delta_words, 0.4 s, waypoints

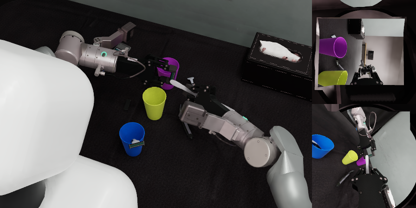R 79 789 633, -58 20 79, 43 -75 50, 12. L 34 778 676, 98 15 -17, 16 -99 5, 38. Camera 938, 0 80 60, 100 0 0

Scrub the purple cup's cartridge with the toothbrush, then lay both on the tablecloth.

R left 1 up 4 away 10 tipaway 15 ccw 8 tipright 6 close 12 L right 0 tipaway 0 close 38
